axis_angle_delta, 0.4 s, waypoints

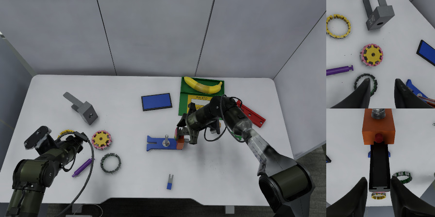R 340 -40 167, -1 50 -87, -100 -1 0, 25. L 242 288 263, 58 -3 -82, 55 -73 41, 27. Camera 17 27 952, 46 0 -89, 3 -100 2

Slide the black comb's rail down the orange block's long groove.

right position: 0.0 0.0 -1.1; rotation: 0.61 -0.71 -0.34 0.4; gripper: 0.0
left position: 0.0 0.0 0.0; rotation: -0.14 -0.34 0.93 0.1; gripper: 2.8
